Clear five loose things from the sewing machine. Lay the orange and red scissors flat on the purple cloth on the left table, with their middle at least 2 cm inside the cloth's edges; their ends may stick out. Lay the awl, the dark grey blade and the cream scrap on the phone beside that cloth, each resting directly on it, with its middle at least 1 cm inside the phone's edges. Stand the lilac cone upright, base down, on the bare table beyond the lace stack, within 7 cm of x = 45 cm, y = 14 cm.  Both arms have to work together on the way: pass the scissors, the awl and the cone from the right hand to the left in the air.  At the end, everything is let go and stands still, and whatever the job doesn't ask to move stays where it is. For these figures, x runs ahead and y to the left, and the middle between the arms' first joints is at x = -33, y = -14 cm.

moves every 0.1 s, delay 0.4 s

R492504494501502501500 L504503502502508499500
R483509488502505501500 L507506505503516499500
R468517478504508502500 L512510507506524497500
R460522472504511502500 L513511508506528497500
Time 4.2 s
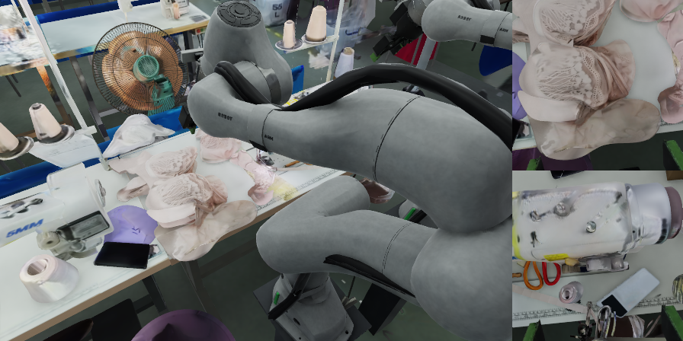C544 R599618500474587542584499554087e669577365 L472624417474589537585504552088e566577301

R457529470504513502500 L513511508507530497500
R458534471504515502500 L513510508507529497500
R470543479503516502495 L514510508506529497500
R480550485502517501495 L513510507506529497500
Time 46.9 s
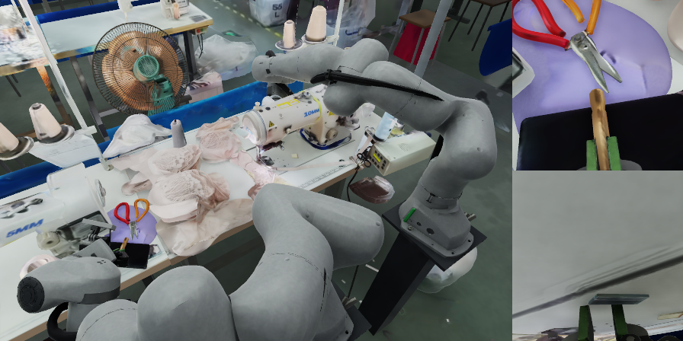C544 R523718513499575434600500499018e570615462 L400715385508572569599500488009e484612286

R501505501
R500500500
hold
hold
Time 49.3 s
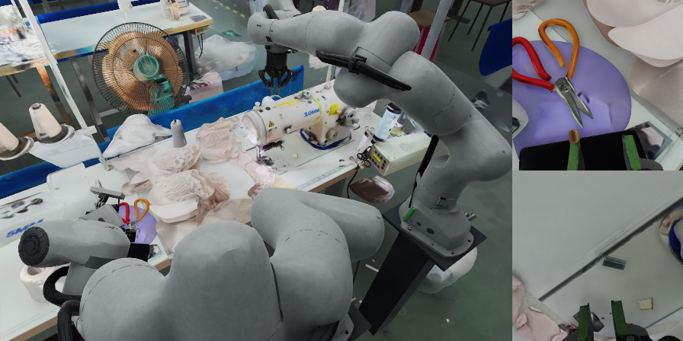C544 R520669535500600495600501502018e570586429 L412692390508579560599500487037e496591290

R556473473507483503517 L541471543482501502500
R558477471505482503511 L540474548482502502500
R558480471504481503519 L538477550482502503500
R557479471505481504511 L537477550483502503500
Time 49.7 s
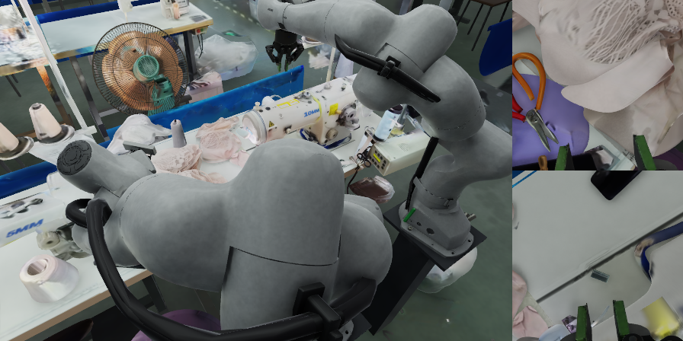C544 R529645533496598519599501515024e577576410 L429673401506590543599501485051e508571301

R557479470505481504521 L537478550484502502500
R557478471505481503512 L538479551485503501500
R556478471504482503521 L537481552490504501500
R557478472504482503514e532506467 L538482554493505500500
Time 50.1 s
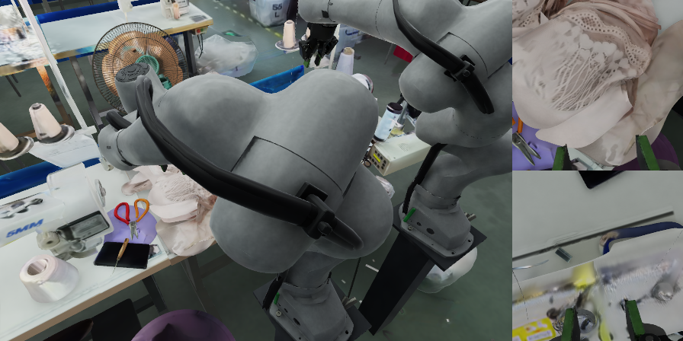C544 R553635522486596523591503542043e594567391 L446662421502598518598501481053e511559318

R557478471504481503522e533507470 L539486553498506498500
R555479471504481503515 L539488554501507497500
R545482477503485502513 L540490555505508497500
R535485482503489501505 L539492555506508497500
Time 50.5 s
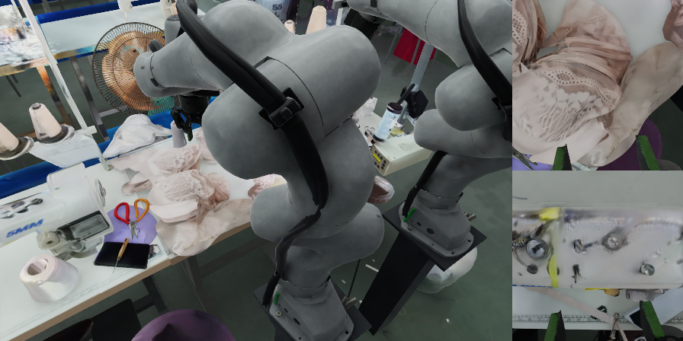C544 R574628512477594524578503562060e605568376 L460654440499600501597501476053e512553336

R515492492502494500500 L540492556507508497500
R505496497 L540492557506508497500
L540492557506507497500
R500498501 L539493557506507497500
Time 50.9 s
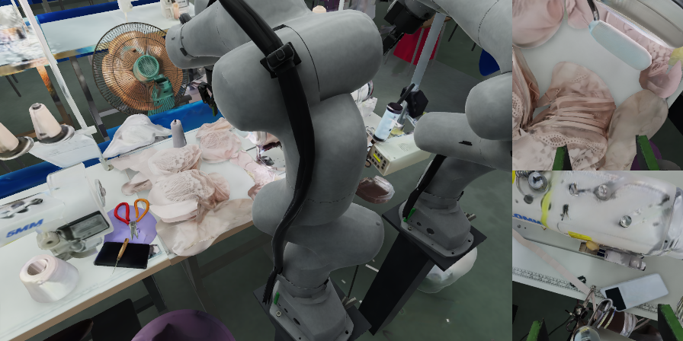C544 R597620500466591522558502582085e616571366 L479647465502600504594499465053e515551352

R501497501 L538497558505504497500
R501497501 L537501559504501498500
R500498500 L536506561502497499500
L535508561501494499500
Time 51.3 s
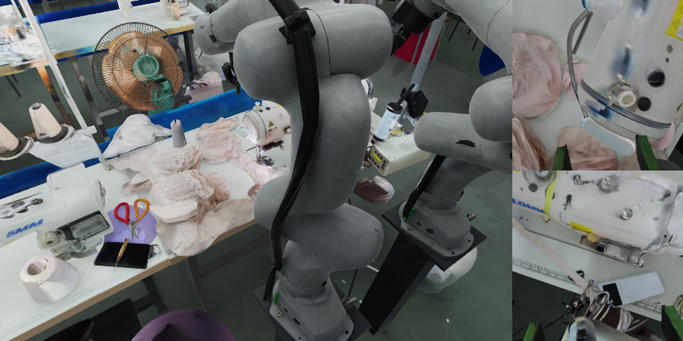C544 R600619498464591521554502584087e617571365 L496643488507599514589500455053e522552367

L532517559498491500500e518530554
L530524558497490501500e513537555
L520543540491493503500
L514558524485497505500
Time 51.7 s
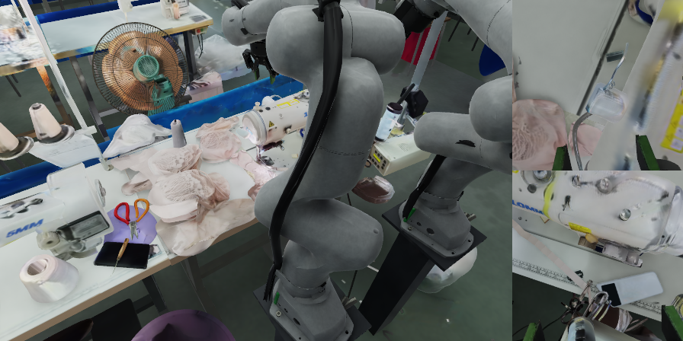C544 R600618498465591522555501584087e617572365 L511644513509598519590501456053e534558385

L507568511482498505500
L501568507482499505500
L502566498482500505500
L503566495483501506500
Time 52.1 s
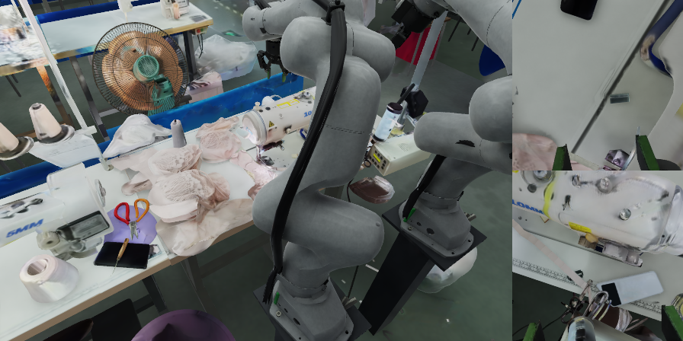C544 R600618498465591522555501584087e617572364 L521657531503599511594501466053e540573406

L506565490484500506500
L506562486485500505500e487564520
L508548481488500503500
L509535479491500503500
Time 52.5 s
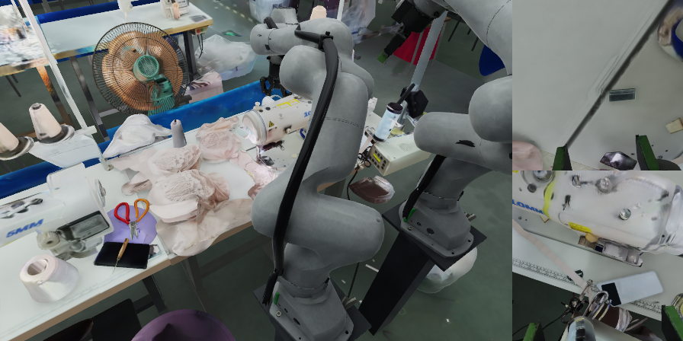C544 R600618498465591522555501584087e617572364 L522686531495599485594500467053e541597424

L511523477492500502500
L512521478493501503500
L505515488496500501500
L501506496
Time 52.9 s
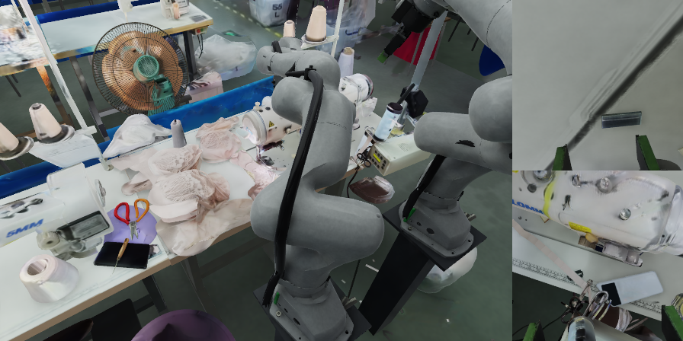C544 R600618498465591522555501584087e617572364 L524709524488593466595500467053e539618431

hold
L502502499
L503504498
L503504499
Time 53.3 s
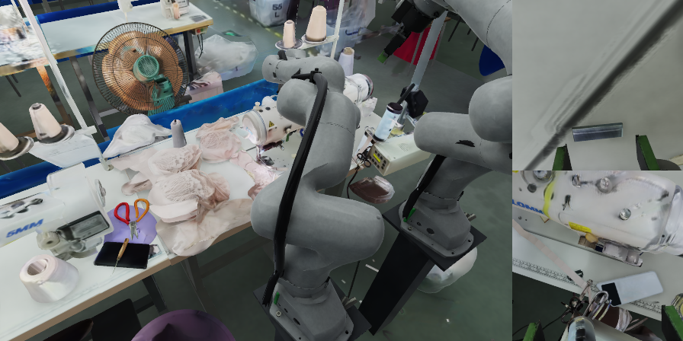C544 R600618498465591522555501584087e617572364 L526716517485590459594500467053e542620431

L502503499
hold
hold
hold
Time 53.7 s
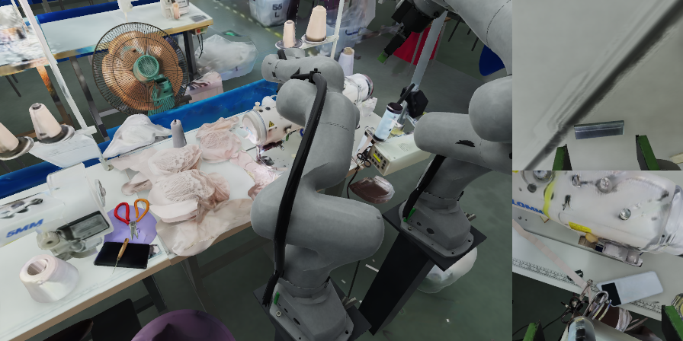C544 R600618498465591522555501584087e617572364 L526715517486590458595500467053e541620431

L499503500500501500500
L498505500500502500500
L497507499
L498505499
L499503500
L500502500
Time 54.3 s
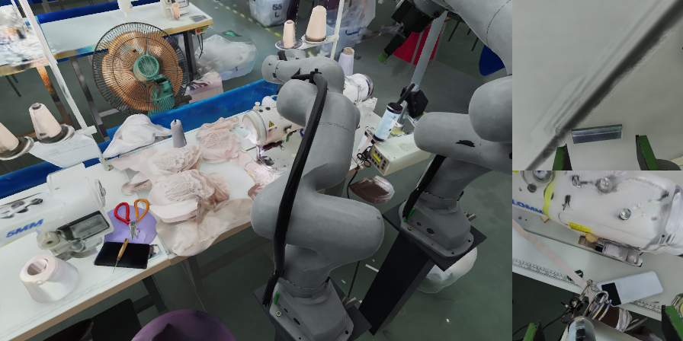C544 R600618498465591522555501584087e617572364 L527716517486590459594499466053e541620431

L499503500
L499504500
L500505501
L500506501
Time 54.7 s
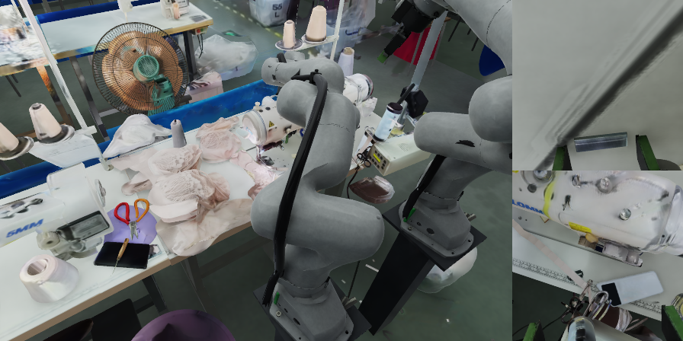C544 R600618498465591522555501584087e617572364 L526718517486590459594499466053e542621431

L500500500
hold
hold
hold
L501500499500500500460
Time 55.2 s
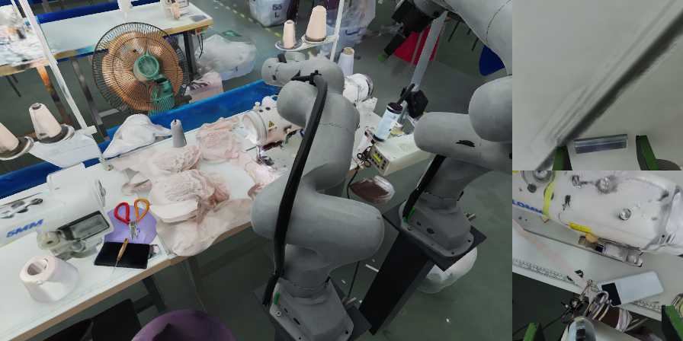C544 R600618498465591522555501584087e617572364 L526718517485590458594500466053e542621431

L501500499500500500460
L501501499499500500460
L500502500499500500460
L500502500500500500462
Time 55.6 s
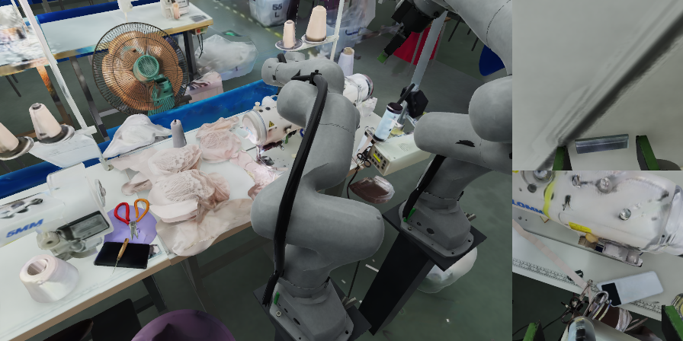C544 R600618498465591522555501584087e617572364 L526718517485590459594500466051e542621431

L500502501500500500462
L500502501501500500462
L500502501
L500502501
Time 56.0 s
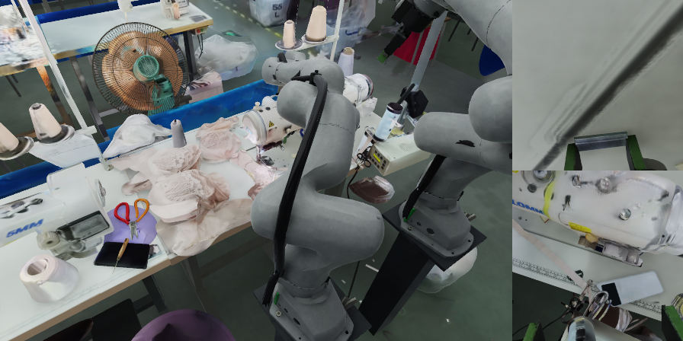C544 R600618498465591522555501584087e617572364 L526718517485590458594500465038e542621431

L500502501
L500502501
L500502501
L497493509502500499490
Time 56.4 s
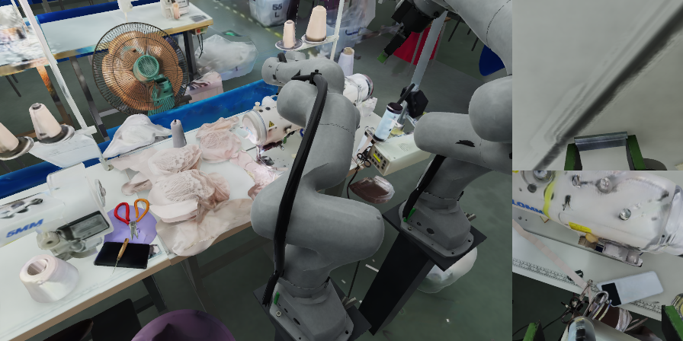C544 R600618498465591522555501584087e617572364 L526718517485590458594500465038e542621431

L494484518505500498490
L490463529509500497490
L489448533512499496490
L493436527514500495490
L496434517515500494490
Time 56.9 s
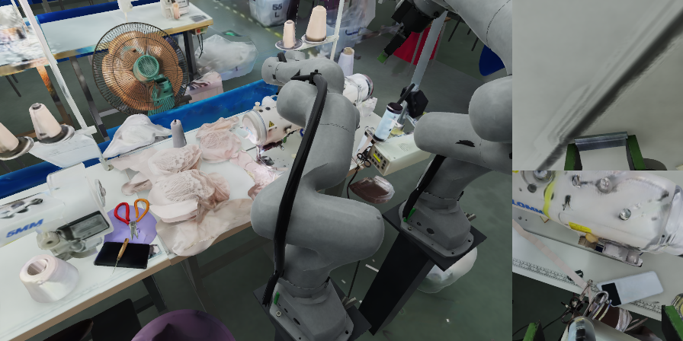C544 R600618498465591522555501584087e617572364 L526717519486591461594500465038e541620431

L499434507516500494490
L500433502517500494490
L499433499518500494490
L499433498518500494490e492440456
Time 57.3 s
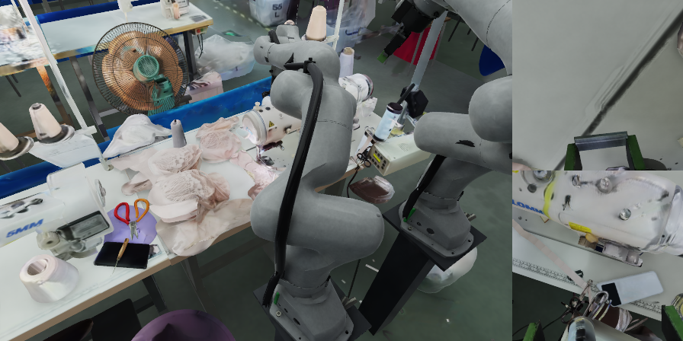C544 R600618498465591522555501584087e617572364 L522695532492597478594500466038e538609428

L493439483516503494490e486443449
L485445471513505495490
L474465452507508497490
L471479444503510499490
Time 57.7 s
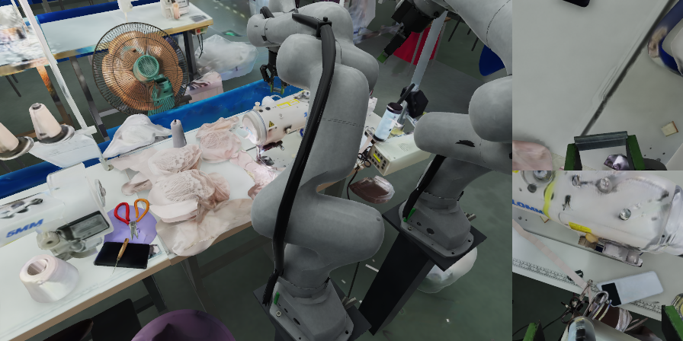C544 R600618498465591522555501584087e617572364 L522666534501600504594500466038e539581414

L467492440500511501490
L465493440499511502490
L463497439496511503490
L463501441495512505490
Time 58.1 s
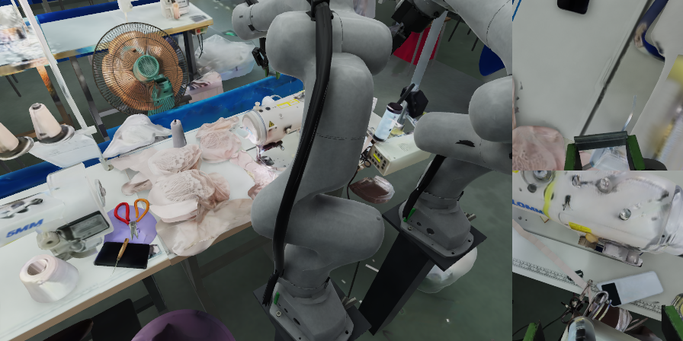C544 R600618498465591522555501584087e617572364 L515646521509598518590500457038e532562393

L461507443494513507490
L461510444493512507490
L460511443492512507490
L459510444493513508490
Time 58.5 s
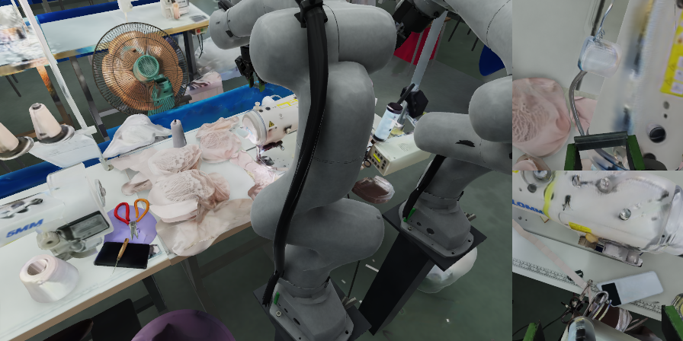C544 R600618498465591522555501584087e617572364 L500645496508599513582501442038e526553374

L460510444493513508490
L460511443493512508490
L459512444493512508490
L459513446494513508490
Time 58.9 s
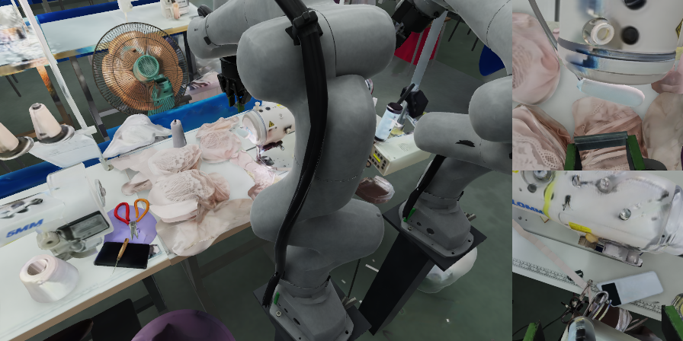C544 R600618498465591522555501584087e617572364 L484649473499600501569502428038e522551362

L458515447496513508490e503501471
L457518447497514508490e505502472
L458520448497514509490
L459521450498514508490
